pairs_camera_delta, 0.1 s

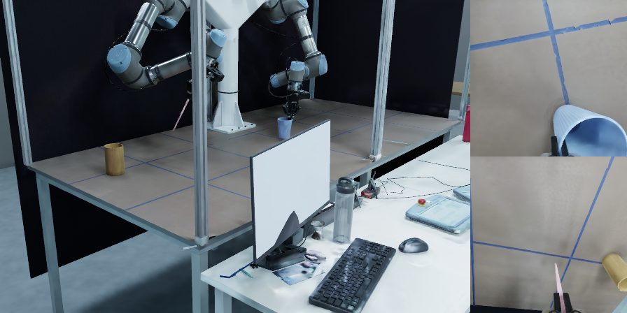R -208 -277 2240, -45 79 41, -47 19 -86, 7. L 309 -205 2756, -11 97 22, -81 5 -58, 5. Camera 726, 0 -95 -30

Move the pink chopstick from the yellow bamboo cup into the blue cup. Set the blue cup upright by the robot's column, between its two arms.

R: position x=+90 y=-18 z=+68 rotation rx=+0.0 ry=+0.2 rz=-0.4 grip=-7 | L: position x=-1 y=+6 z=+2 rotation rx=+0.4 ry=+0.0 rz=-0.1 grip=+25
